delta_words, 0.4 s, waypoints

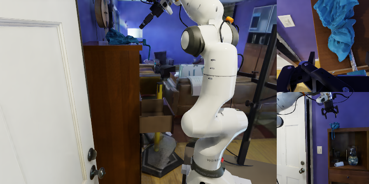R 13 2 1093, -68 73 6, 8 -1 100, 86. Camera 102, 0 37 93, 100 0 0

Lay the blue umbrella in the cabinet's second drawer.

R left 28 up 13 away 6 ccw 1 close 1
